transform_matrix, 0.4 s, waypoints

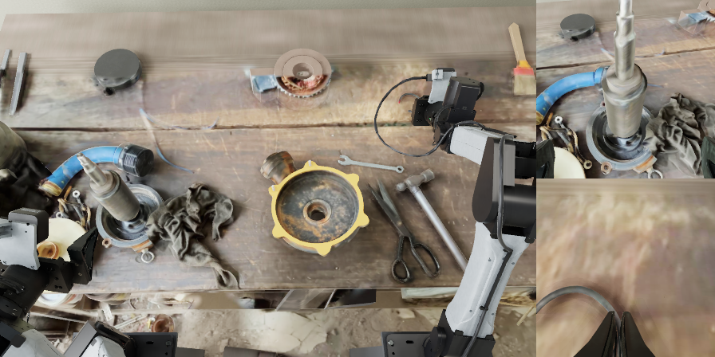R 584 -371 14, 79 2 -61, 2 -100 -1, 6. L 177 341 260, 86 -14 -49, -15 -99 2, 90. Camera -3 9 870, 40 1 -92, 0 -100 -2
right matrix: 0.611 0.020 0.791 0.584 0.004 -1.000 0.023 -0.371 0.791 -0.011 -0.611 0.014; gripper: 0.006
left matrix: 0.490 -0.151 0.858 0.177 -0.060 -0.988 -0.140 0.341 0.870 0.017 -0.493 0.260; gripper: 0.090

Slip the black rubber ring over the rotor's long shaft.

right matrix: 0.601 0.008 0.799 0.583 0.002 -1.000 0.009 -0.373 0.799 -0.004 -0.601 0.047; gripper: 0.003
left matrix: 0.491 -0.150 0.858 0.177 -0.059 -0.988 -0.139 0.341 0.869 0.018 -0.494 0.260
